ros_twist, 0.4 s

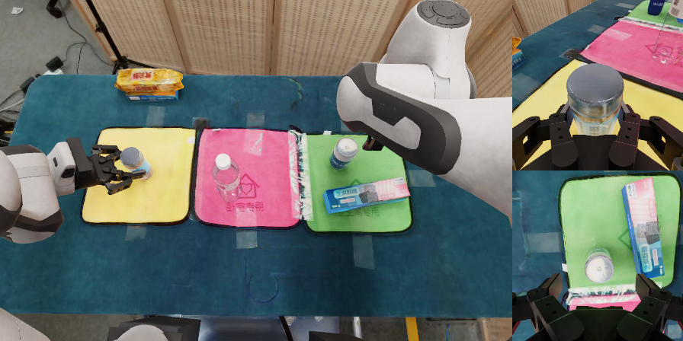R 534 -215 191, 0 0 -100, -100 -2 0, 85. L 448 346 65, 46 -69 -56, -83 -56 0, 51. Camera 154 0 849, 36 4 -93, 9 -100 0

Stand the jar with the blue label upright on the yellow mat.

right_twist: {linear: {x: 0.000, y: 0.000, z: 0.000}, angular: {x: 0.00, y: 0.00, z: 0.00}}
right_gripper: {position: 0.085}
left_twist: {linear: {x: -0.001, y: 0.001, z: 0.008}, angular: {x: 0.00, y: 0.00, z: 0.00}}
left_gripper: {position: 0.085}
